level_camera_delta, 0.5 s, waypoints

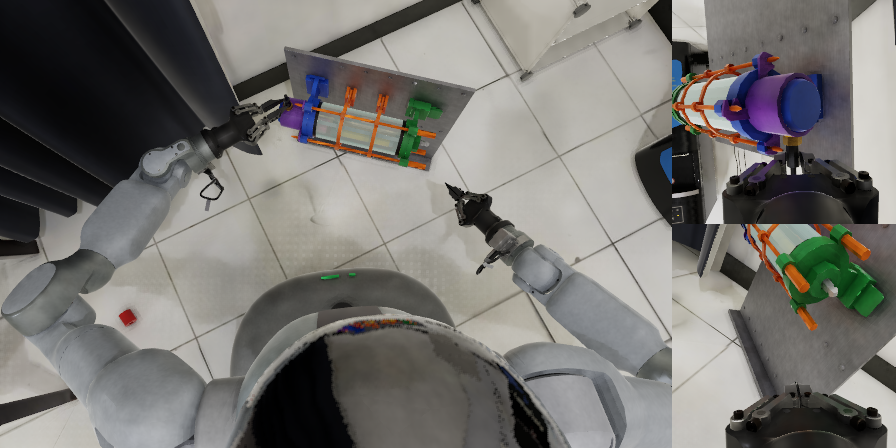R 272 1030 290, -47 48 74, 57 -48 67, 0. L -112 892 436, 86 0 52, -52 -1 86, 15. Camera 1268, 0 98 18, 100 0 0

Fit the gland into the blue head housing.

R500500500500500500500 L489500493500500501515
